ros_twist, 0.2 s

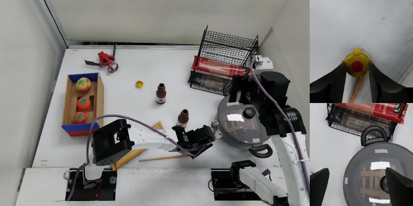R 271 -281 298, 87 1 -49, 3 -100 3, 79. L 127 -136 43, 27 -48 -84, -88 -48 -1, 32. Camera -155 46 951, 49 -1 -87, 0 -100 1

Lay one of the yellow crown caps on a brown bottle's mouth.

right_twist: {linear: {x: 0.000, y: 0.000, z: 0.000}, angular: {x: 0.00, y: 0.00, z: 0.00}}
right_gripper: {position: 0.080}
left_twist: {linear: {x: 0.003, y: 0.000, z: 0.039}, angular: {x: -0.04, y: 0.00, z: -0.01}}
left_gripper: {position: 0.027}
